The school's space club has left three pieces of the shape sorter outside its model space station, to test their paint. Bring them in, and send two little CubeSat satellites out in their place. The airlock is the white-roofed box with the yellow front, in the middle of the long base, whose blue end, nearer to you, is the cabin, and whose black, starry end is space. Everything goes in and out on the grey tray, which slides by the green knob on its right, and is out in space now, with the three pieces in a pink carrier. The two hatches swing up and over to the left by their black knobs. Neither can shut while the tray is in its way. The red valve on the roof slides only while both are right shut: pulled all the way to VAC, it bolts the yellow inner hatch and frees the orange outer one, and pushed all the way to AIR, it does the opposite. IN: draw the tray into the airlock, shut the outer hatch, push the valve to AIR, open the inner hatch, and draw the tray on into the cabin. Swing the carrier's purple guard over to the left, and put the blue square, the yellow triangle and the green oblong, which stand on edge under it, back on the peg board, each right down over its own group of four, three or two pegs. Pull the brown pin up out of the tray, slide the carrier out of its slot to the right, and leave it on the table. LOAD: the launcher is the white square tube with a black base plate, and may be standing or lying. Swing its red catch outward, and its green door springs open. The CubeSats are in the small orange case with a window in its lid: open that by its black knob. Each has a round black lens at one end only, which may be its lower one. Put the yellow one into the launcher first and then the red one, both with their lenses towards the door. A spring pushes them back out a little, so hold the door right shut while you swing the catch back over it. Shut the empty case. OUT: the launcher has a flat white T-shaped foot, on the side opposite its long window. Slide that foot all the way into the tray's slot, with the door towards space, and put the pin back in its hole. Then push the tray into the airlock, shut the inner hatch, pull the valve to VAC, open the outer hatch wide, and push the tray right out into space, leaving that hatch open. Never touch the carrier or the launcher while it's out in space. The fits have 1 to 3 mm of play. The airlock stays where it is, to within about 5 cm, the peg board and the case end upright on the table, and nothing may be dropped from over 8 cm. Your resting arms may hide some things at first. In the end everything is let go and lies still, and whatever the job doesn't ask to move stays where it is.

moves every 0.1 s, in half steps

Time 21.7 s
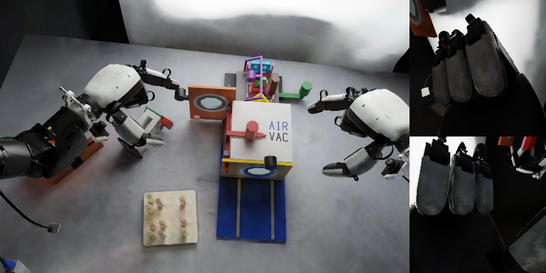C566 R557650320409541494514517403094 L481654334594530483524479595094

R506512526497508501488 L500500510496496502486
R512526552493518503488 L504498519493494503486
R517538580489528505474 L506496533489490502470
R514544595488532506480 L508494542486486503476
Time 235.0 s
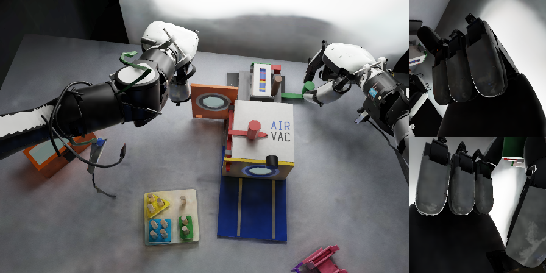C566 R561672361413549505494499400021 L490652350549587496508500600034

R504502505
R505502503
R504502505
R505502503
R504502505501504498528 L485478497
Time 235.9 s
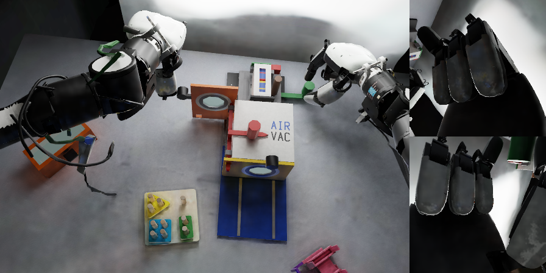C566 R562673362414551508490499400037 L485645349548587496509500600034

R517470497499498502507 L490490500
R536452498500500500506
R546438500504502498505
R556422497504504498505
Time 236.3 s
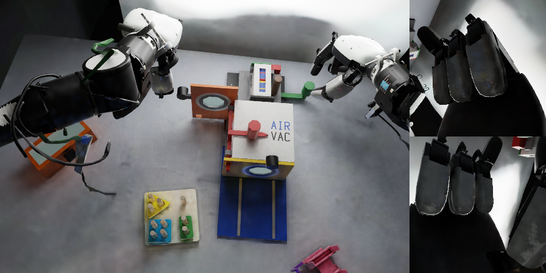C566 R565665361414550506492499400039 L483643349549587496508500600034

R562412492
R556424493
R549442495
R529470496
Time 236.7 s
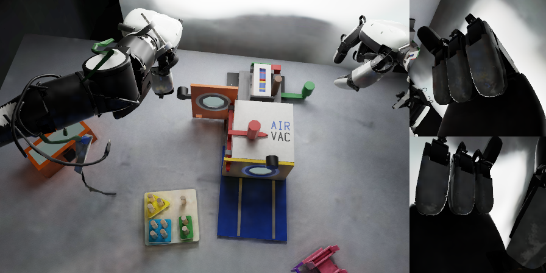C566 R572654360414550508491499400039 L483643349549587496508500600034

R511488498
hold
hold
hold
hold
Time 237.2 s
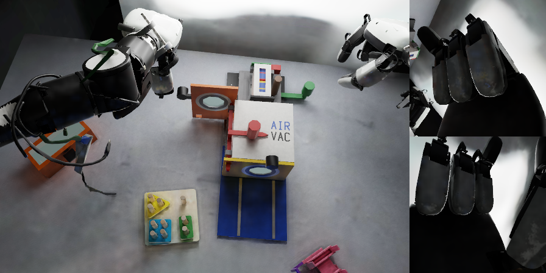C566 R574652360414551509490500401039 L483643349549587496508500600034

hold
hold
hold
hold
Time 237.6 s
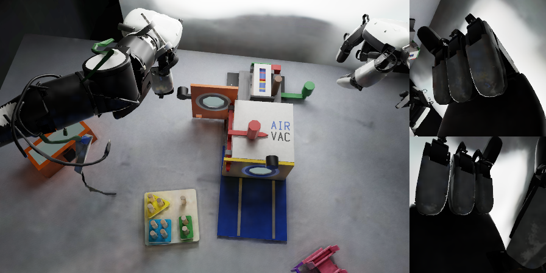C566 R573652360414550508490500400039 L483643349549587496508500600034

hold
hold
hold
hold
